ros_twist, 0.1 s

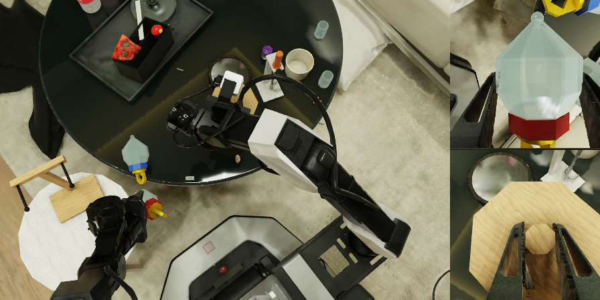R 462 -261 154, 43 -66 -62, -84 -55 0, 22. L 391 66 81, 39 -49 -78, 66 -44 61, 66. Camera 167 -18 992, 23 -17 -96, -59 -81 0

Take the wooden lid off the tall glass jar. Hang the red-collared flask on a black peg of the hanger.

right_twist: {linear: {x: -0.001, y: -0.004, z: -0.005}, angular: {x: -0.07, y: 0.03, z: 0.02}}
right_gripper: {position: 0.008}
left_twist: {linear: {x: 0.021, y: -0.128, z: 0.002}, angular: {x: -0.41, y: 0.39, z: 0.34}}
left_gripper: {position: 0.052}
